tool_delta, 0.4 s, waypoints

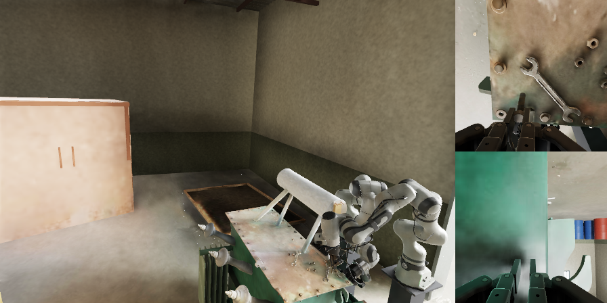R 681 1163 1249, -85 21 -48, 49 0 -87, 15. L 612 1003 1207, 20 98 8, -36 -1 93, 15. Camera 1097, 0 26 97, 100 0 0

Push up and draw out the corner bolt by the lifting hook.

R495471493506500501488 L585555486502524512486
